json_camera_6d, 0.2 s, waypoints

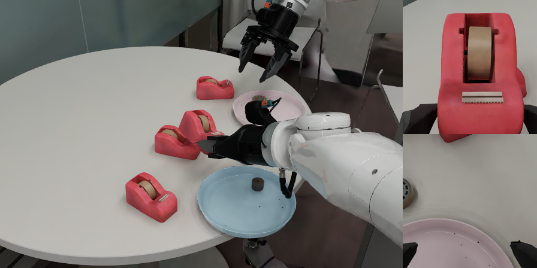R 122 -146 991, -46 88 14, -65 -44 62, 58. L 20 15 817, -66 -2 75, 75 -11 65, 50. Camera 562, 0 -82 -57
{"right": {"position": [0.122, -0.146, 0.991], "rotation": [-0.604, -0.196, -0.772, -0.651, -0.438, 0.620], "gripper": 0.058}, "left": {"position": [0.020, 0.015, 0.817], "rotation": [-0.074, -0.994, -0.086, 0.750, -0.112, 0.652], "gripper": 0.050}}

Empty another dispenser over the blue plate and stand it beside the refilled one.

{"right": {"position": [0.126, -0.130, 0.982], "rotation": [-0.604, -0.208, -0.769, -0.652, -0.427, 0.627], "gripper": 0.058}, "left": {"position": [0.029, 0.033, 0.790], "rotation": [0.028, -0.998, -0.059, 0.752, -0.018, 0.658], "gripper": 0.008}}
